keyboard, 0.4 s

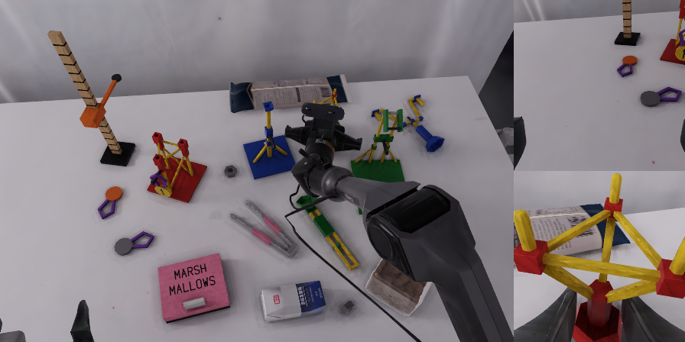R 129 678 604, 24 37 90, 97 0 -26, 31. L -325 561 154, -22 36 91, 97 13 19, 105. Camera 707, -3 82 58, 100 4 0

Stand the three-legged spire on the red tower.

R> f1 x9
